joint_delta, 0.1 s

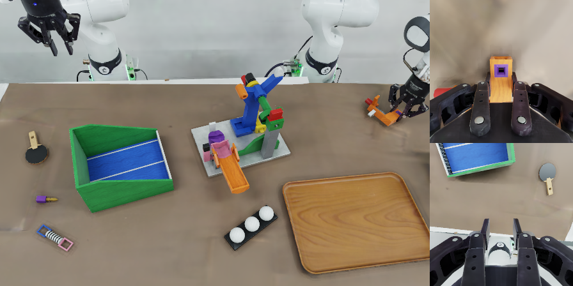R joints 12 -37 -7 -128 -4 91 3, 352 -393 341, 0 1 -100, 11 -99 0, 33. L joints -17 -28 54 -162 19 143 -99, 297 614 19, 9 -15 -98, 84 54 0, 31. Camera 1030 -45 896, -58 3 -82, 2 100 2

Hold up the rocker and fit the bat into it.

R500500500500500500500499 L504494496502501492499469
